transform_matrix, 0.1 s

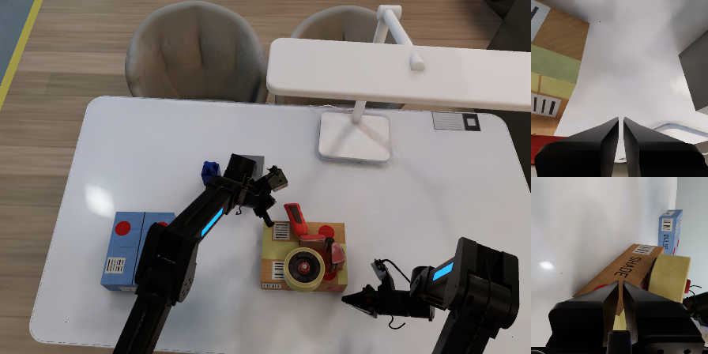R 301 -210 83, 15 85 -50, 11 49 86, 0. L 554 -24 97, 25 -55 -80, 90 44 -1, 0. Camera 67 -26 1104, 49 2 -87, 3 -100 -1
right matrix: -0.982 0.106 0.153 0.301 0.186 0.493 0.850 -0.210 0.015 0.863 -0.504 0.083; gripper: 0.000
left matrix: -0.356 0.899 0.254 0.554 0.714 0.437 -0.546 -0.024 -0.602 -0.013 -0.798 0.097; gripper: 0.000

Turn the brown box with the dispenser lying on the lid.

right matrix: -0.981 0.106 0.164 0.309 0.195 0.489 0.850 -0.199 0.010 0.866 -0.500 0.073
left matrix: -0.360 0.897 0.256 0.554 0.711 0.442 -0.547 -0.034 -0.604 -0.015 -0.797 0.083
